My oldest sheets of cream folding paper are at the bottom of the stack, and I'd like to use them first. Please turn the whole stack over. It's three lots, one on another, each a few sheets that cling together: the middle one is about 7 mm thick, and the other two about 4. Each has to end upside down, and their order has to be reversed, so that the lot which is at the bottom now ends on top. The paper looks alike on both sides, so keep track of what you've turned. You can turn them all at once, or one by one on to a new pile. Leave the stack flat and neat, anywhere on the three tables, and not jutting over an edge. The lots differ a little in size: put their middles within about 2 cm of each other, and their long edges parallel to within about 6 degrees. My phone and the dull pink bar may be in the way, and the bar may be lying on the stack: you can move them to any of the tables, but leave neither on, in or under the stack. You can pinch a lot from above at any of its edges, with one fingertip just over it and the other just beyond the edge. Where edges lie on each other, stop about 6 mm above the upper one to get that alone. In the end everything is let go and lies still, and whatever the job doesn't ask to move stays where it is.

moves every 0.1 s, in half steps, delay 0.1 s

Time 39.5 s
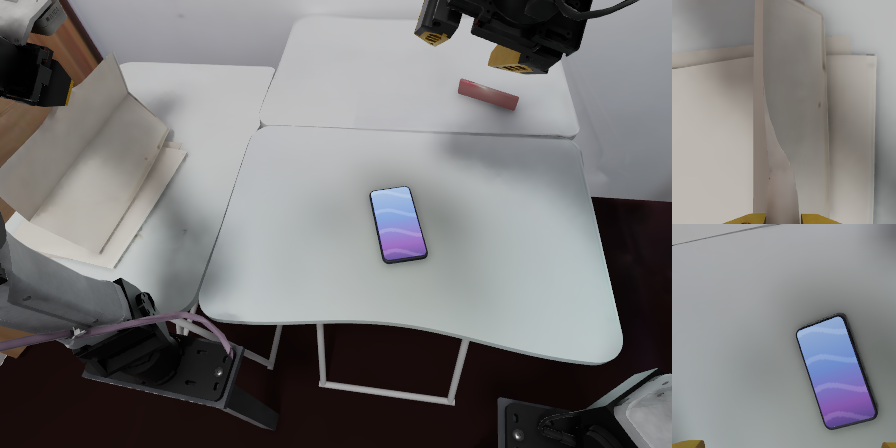C558 R527562336481583552593533481052 L404588361500587549597513477008

L573510477502490499493
L569516478502490499493
L571528478500488500493
L573536477502488499493
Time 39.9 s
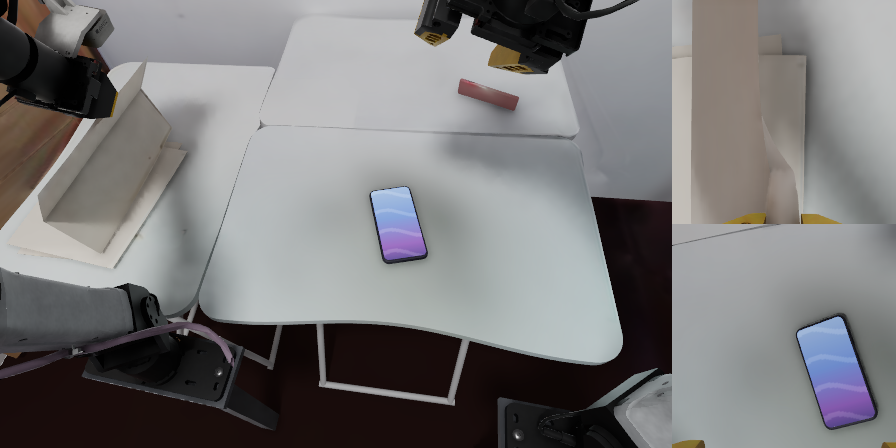C558 R527562336481583552593533481052 L419593358502587549596511476008

L573552477502488501493
L571564478503486503493
L565578479501486504493
L557586480502484506493
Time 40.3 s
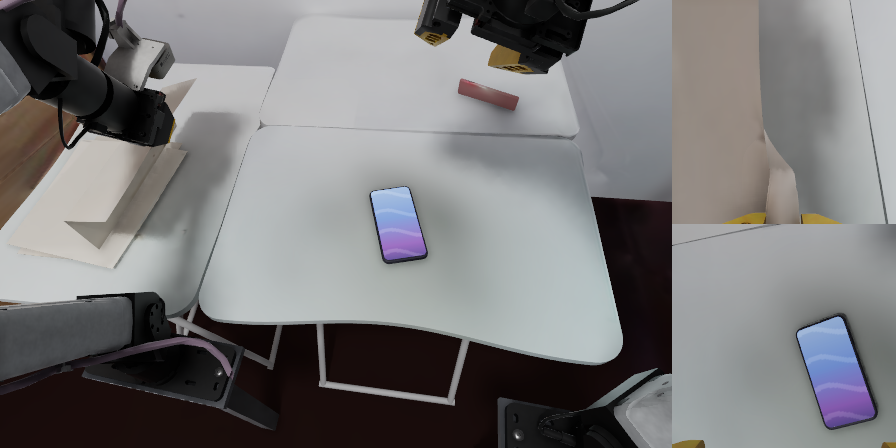C558 R527562336481583552593533481052 L435605355503587549596511474008

L551588481502482506493
L551588481502482508493
L558580483504482507493
L563578482502482508493
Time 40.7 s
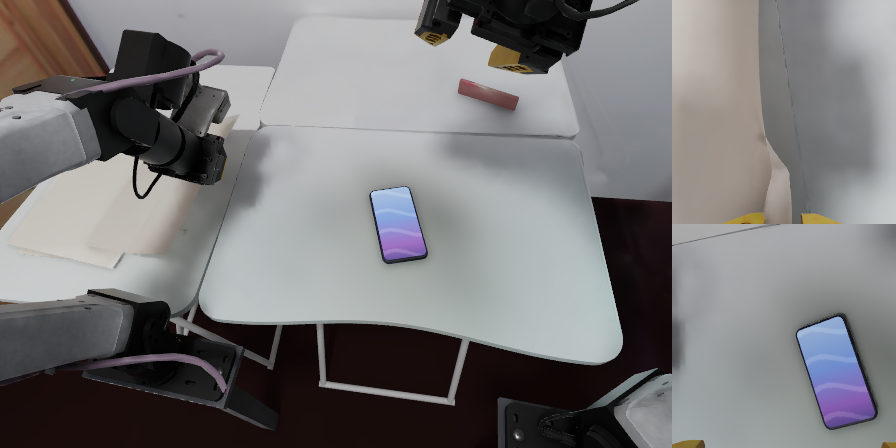C558 R527562336481583552593533481052 L448621352501587549596513474008

L572566482502482506493
L577556484504482505493
L584544486505480505492
L586538488507480504492
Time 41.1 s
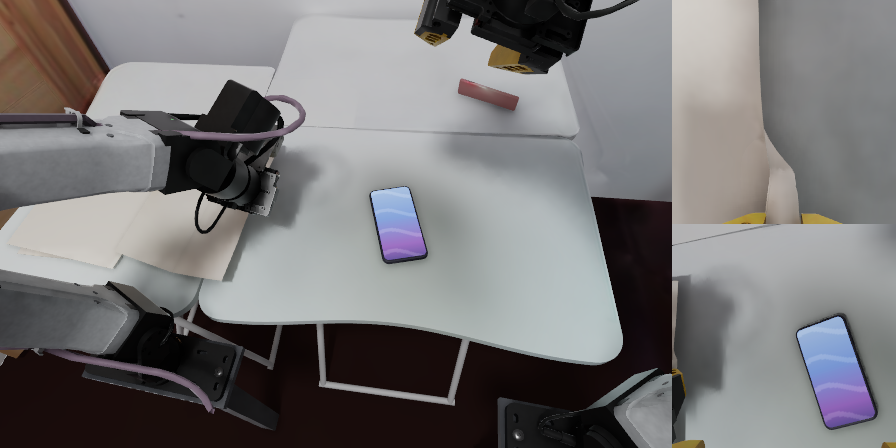C558 R527562336481583552593533481052 L464633346499588547595516473008

L582520497509480504493
L585496513514482498492
L568484518515484494492
L548486515513486496493
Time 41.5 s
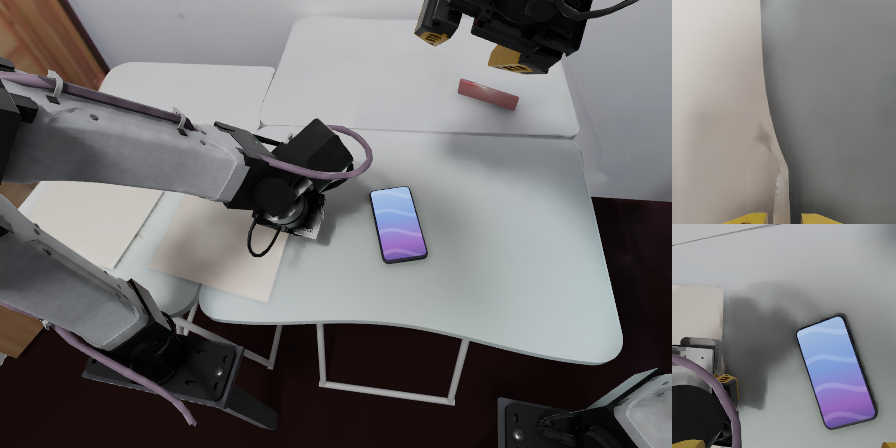C558 R527562336481583552593533481052 L477639343495588547595519476008

L525484516510488497492
L516484518510492499492
L507482517508494500492
L505482517508496500493
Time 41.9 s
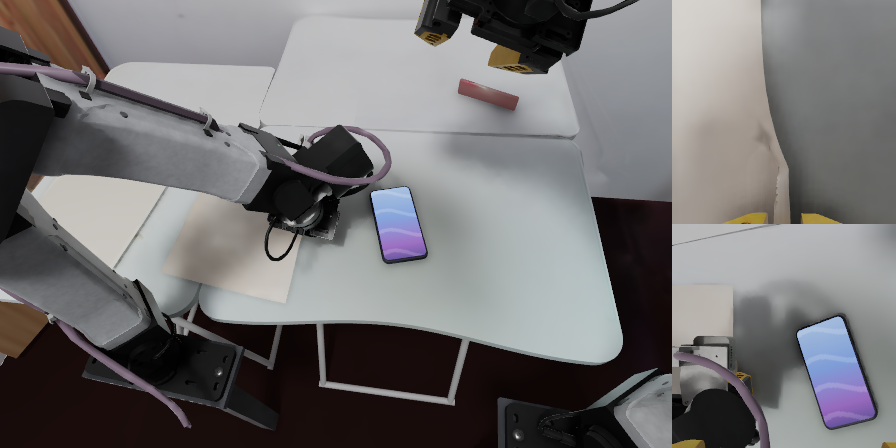C558 R527562336481583552593533481052 L480639343494587548596518479008

L505482517506496500492
L505482517507496502493
L504484515507498502492
L501490510
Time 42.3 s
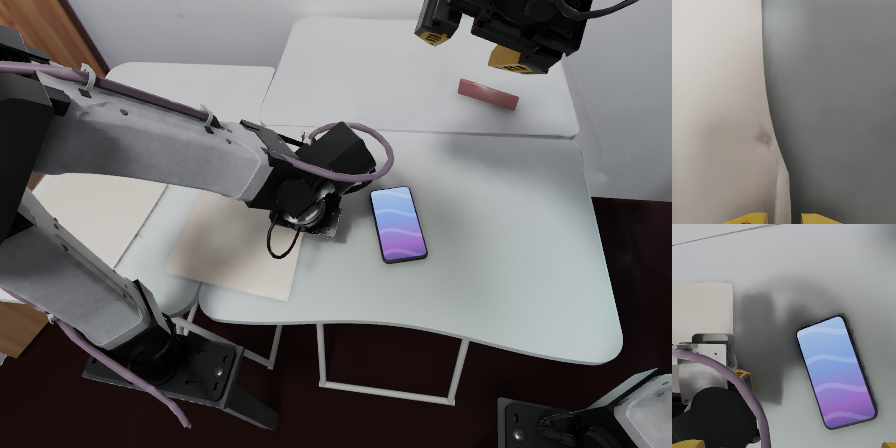C558 R527562336481583552593533481052 L481637345494586550596518481008

L499496504
hold
hold
hold
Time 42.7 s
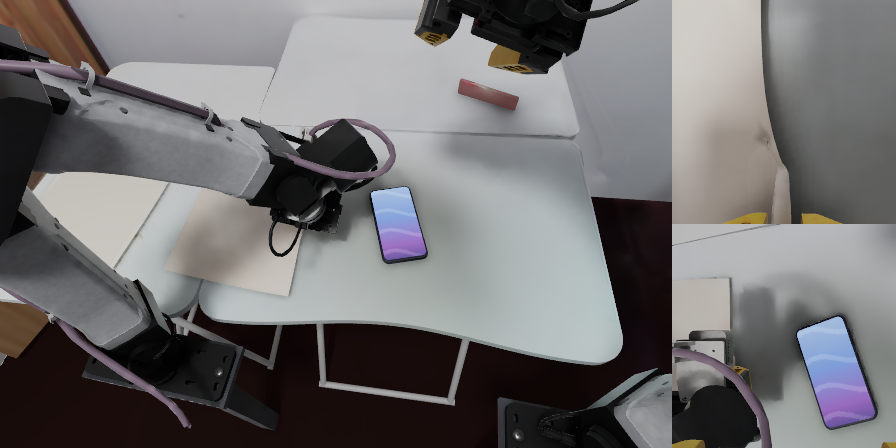C558 R527562336481583552593533481052 L480637345493586551596519482008

hold
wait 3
L500502500499500498524
L500500500499500498524
L500502500499500498518
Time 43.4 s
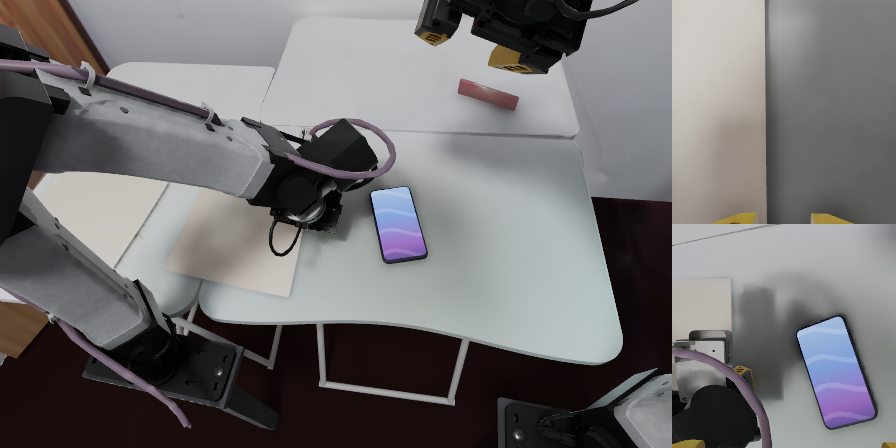C558 R527562336481583552593533481052 L480637345493586551596519482031

hold
hold
hold
hold
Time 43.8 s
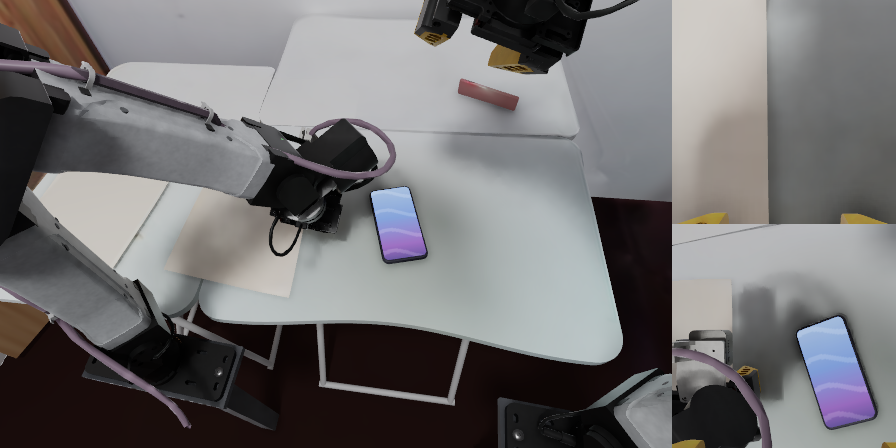C558 R527562336481583552593533481052 L480637345493586551596519482032

L498484499
L495466497
L464444504
L440422517502502493500
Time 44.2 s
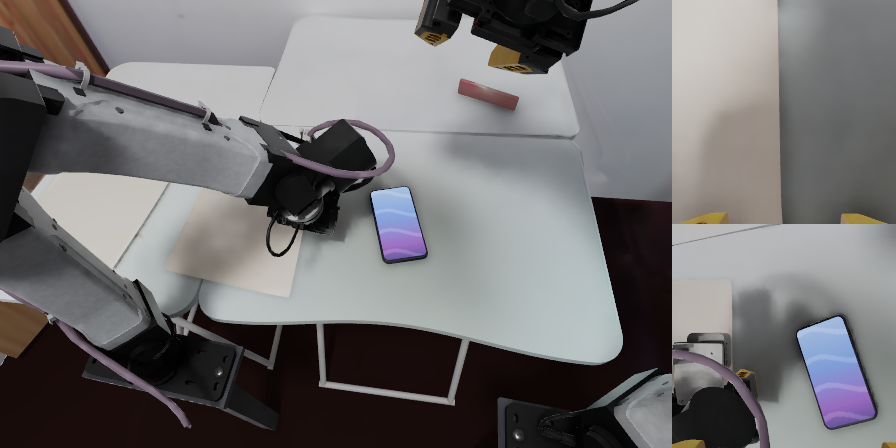C558 R527562336481583552593533481052 L478635344491586549596521481032

L402438528504502491500
L374472524500504494500
L356506512494508500500
L359516507490514501500
